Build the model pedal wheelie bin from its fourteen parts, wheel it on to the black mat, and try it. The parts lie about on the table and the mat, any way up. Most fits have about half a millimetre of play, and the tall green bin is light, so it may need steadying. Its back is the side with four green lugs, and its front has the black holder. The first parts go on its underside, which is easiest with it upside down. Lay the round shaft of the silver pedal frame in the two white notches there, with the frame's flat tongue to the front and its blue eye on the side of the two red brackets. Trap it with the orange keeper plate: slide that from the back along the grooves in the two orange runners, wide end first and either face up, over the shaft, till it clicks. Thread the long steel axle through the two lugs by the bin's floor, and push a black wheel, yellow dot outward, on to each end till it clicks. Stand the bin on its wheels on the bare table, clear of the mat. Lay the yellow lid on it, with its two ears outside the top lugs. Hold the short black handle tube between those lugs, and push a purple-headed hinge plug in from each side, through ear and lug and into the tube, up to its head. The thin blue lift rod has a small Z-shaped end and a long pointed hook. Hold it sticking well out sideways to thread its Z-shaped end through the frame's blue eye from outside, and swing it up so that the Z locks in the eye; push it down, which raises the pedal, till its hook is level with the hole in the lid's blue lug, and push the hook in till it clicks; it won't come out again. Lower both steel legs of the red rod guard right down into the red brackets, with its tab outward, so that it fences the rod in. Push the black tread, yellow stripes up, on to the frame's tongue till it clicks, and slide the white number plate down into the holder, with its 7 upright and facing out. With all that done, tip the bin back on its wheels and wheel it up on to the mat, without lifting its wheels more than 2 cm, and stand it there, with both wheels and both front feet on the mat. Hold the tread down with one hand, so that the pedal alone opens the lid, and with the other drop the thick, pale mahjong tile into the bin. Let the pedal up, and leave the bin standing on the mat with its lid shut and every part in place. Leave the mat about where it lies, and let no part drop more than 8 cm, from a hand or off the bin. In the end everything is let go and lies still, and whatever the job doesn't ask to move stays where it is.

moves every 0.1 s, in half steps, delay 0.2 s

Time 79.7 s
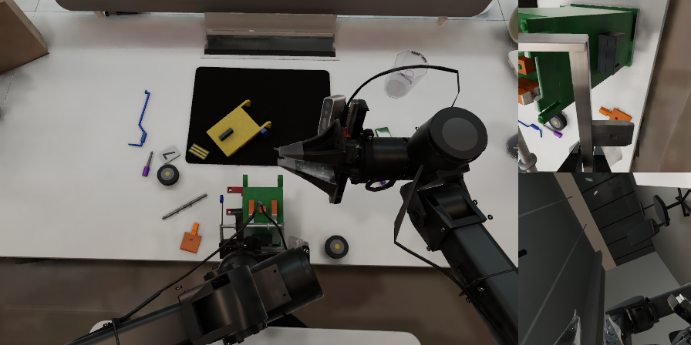C569 R505597294400498501498590456017 L494645271492587548502548413007

L507514524519498510494
L503520520516498509494
L498514512511498506494
L495504509507498504494
L492494507505498503494
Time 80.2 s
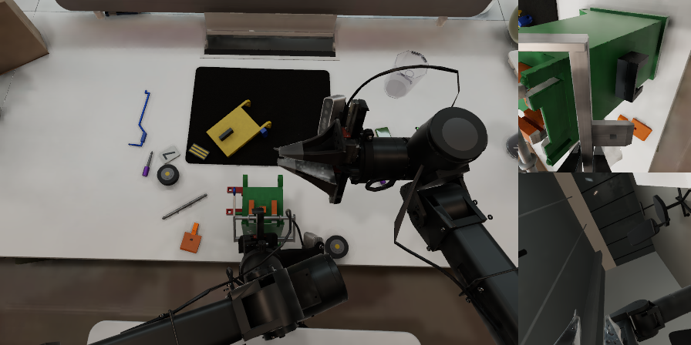C569 R505597294400498501498590456017 L498650275485581557499557418007

L492494507507498504494
L490494506506498506494
L490494506504500505494
L492496502
L495496502
